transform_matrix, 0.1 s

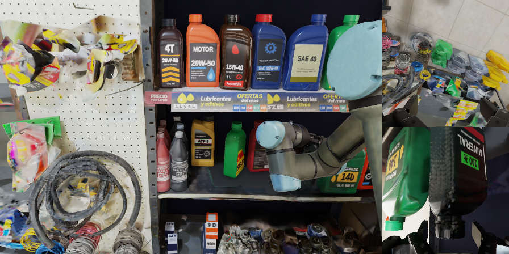R 575 -609 215, 39 -86 -31, 91 41 0, 66. L 375 536 426, 48 -1 -88, 1 100 -1, 88. Camera -100 78 614, 87 -30 -39, -33 -95 0
right matrix: -0.131 0.910 0.393 0.575 0.287 0.414 -0.864 -0.609 -0.949 0.000 -0.315 0.215; gripper: 0.066
left matrix: -0.878 0.006 0.479 0.375 0.001 1.000 -0.011 0.536 -0.479 -0.010 -0.878 0.426; gripper: 0.088

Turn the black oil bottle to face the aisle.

right matrix: -0.132 0.910 0.393 0.575 0.286 0.415 -0.864 -0.609 -0.949 -0.002 -0.315 0.215; gripper: 0.062
